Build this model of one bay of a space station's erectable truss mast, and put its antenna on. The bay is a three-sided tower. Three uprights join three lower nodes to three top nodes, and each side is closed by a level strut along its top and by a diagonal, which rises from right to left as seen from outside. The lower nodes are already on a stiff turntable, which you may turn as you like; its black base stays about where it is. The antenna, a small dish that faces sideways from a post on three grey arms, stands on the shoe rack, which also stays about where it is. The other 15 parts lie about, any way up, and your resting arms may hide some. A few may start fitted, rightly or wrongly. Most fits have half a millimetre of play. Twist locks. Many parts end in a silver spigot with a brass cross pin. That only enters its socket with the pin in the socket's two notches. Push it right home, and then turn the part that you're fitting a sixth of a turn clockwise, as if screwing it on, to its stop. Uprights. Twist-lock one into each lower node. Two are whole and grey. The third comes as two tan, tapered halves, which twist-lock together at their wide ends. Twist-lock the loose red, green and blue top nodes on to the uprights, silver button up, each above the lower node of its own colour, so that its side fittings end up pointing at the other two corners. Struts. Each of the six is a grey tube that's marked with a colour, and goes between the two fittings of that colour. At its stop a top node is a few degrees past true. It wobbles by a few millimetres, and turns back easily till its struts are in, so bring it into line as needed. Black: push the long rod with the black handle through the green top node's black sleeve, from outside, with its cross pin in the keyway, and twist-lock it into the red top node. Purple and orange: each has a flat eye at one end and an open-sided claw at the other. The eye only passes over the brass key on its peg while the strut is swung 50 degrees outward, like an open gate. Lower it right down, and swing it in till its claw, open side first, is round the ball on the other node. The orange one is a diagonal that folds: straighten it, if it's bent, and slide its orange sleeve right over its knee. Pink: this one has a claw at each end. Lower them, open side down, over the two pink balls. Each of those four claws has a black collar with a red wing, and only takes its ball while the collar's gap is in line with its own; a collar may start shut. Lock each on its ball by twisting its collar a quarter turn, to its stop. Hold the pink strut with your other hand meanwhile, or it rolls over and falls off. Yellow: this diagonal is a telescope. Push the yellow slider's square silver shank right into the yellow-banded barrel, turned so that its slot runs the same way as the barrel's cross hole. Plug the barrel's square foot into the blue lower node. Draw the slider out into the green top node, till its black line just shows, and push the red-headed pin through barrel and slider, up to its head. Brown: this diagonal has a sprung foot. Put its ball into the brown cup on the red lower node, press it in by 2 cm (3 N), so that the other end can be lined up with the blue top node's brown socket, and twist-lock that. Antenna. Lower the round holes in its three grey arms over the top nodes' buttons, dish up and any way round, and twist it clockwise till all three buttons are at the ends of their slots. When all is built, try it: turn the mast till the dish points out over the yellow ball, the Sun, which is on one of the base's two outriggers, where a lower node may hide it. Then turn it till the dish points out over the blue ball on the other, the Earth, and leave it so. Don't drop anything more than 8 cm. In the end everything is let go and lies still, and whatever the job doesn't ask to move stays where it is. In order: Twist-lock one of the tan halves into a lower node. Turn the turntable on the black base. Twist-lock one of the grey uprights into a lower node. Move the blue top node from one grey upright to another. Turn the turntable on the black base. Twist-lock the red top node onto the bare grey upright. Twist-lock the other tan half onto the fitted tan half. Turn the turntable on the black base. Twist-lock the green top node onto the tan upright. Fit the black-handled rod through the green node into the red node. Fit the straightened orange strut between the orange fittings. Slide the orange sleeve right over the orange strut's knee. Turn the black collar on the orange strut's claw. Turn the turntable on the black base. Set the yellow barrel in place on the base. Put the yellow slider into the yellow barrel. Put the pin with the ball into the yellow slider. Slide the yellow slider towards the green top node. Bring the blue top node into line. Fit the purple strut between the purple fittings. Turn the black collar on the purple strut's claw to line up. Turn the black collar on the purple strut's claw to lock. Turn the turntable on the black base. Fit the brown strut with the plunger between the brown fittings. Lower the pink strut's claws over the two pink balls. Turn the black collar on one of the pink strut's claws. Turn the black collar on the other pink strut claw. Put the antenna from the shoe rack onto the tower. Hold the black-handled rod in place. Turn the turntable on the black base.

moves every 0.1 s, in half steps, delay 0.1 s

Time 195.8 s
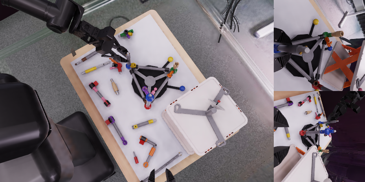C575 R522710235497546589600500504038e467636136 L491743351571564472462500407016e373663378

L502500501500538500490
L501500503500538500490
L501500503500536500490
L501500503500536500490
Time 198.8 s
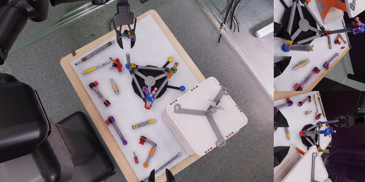C575 R522710235497546589600500504038e467637136 L490735361507565424400500491032e415672373

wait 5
R496512528507500499500 L505472491506506497500
R493524553512502500500 L510446483513514493500
R489532565512502502500 L513428480517518491500
R492518539508500502500 L507456488509510496500
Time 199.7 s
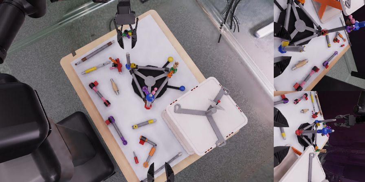C575 R521713242498541591600500502038e472640137 L492729358504569427400503497032e414668375

R492518539509500500500 L507462483511510497500
R496526553513504498500 L506458473516514495500
R487532564513502501500 L513440464517518491500
R488532562512502502500 L512448463516518493500
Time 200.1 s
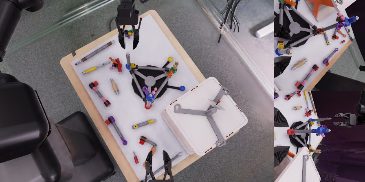C575 R520717252500533594600499501038e480647140 L494719353500575434400507507032e413661376

R487532564515502502500 L511458460517518494500
R488534562515502502500 L513462457517518494500
R488536562512502502500 L512464454518518492505
R488534562512502502500 L513470452518518492505
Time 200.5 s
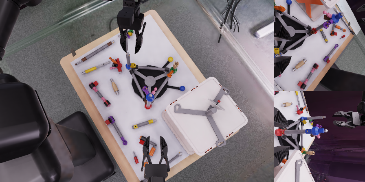C575 R518723266502523597600499498038e492657147 L496711345496583444403509520033e415654376

R488534562513502501500 L513472452516518493500
R488536562513502501500 L515478449516518493500
R488534562513502501500 L515482449517518494500
R489534560512502500500 L513484448517518494500
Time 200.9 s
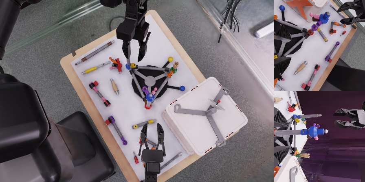C575 R516729279504513599600500496038e502669158 L499706335494589455407511534037e419649375

R491534561512502500500 L515488449517518494500
R492532564513502501500e506574558 L517492450517518494500
R492532564513502501500e499576559 L518494448517518494500
R498520536509504500500 L520498443518520492500
